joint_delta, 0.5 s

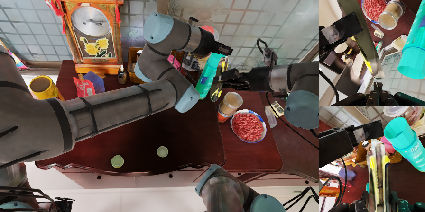R joints 52 -121 126 -92 -43 -214, 408 -251 414, 42 60 -68, 6 -76 -64, 41. L joints 35 -66 90 -175 -108 -20, 500 -281 470, 23 -86 -46, 78 44 -44, 0. Camera -10 14 959, 51 -8 -86, -3 -100 8

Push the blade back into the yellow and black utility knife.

R500500500500500500460 L496491519489504497501
